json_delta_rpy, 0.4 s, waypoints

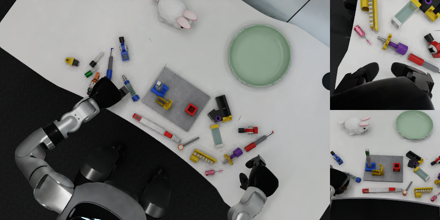R 288 -282 69, 1 34 -94, 100 -2 1, 21, tips -10 61 133, -11 90 131, -47 33 64. L 278 186 22, 1 0 -100, 86 -51 1, 14, tips 4 71 122, 6 93 129, 44 39 55. Camera 242 -26 1392, 6 4 -100, 50 -87 0

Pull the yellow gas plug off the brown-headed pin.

{"right": {"position": {"x": -0.2, "y": -0.2, "z": -0.5}, "rotation": {"roll": 0.1, "pitch": -0.1, "yaw": 0.1}, "grip": 0.19, "thumb": {"thumb_x": -0.2, "thumb_y": -1.3, "thumb_z": 0.3}, "index": {"index_x": -0.4, "index_y": 1.3, "index_z": 0.3}}, "left": {"position": {"x": -1.5, "y": -0.9, "z": -13.4}, "rotation": {"roll": -0.1, "pitch": 0.3, "yaw": 0.0}, "grip": 0.00, "index": {"index_x": 0.0, "index_y": 0.2, "index_z": 0.1}}}
